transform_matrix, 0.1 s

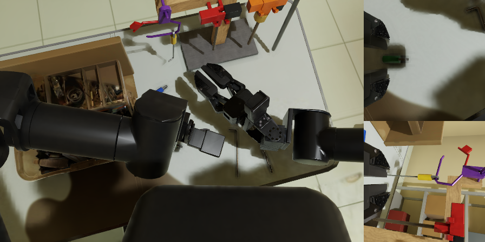R 434 -98 95, 88 46 -14, 47 -88 6, 12. L 283 26 20, 0 -1 -100, -85 53 0, 33. Camera 156 24 780, 23 -5 -97, -23 -97 0
right matrix: 0.096 0.468 0.878 0.434 0.117 -0.882 0.457 -0.098 0.989 0.059 -0.139 0.095; gripper: 0.012
left matrix: -0.530 -0.848 -0.002 0.283 -0.848 0.530 -0.006 0.026 0.006 -0.002 -1.000 0.020; gripper: 0.033

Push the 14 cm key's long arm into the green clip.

right matrix: 0.096 0.468 0.878 0.434 0.117 -0.882 0.457 -0.098 0.988 0.059 -0.139 0.095
left matrix: -0.530 -0.848 -0.003 0.283 -0.848 0.530 -0.005 0.027 0.006 0.000 -1.000 0.012
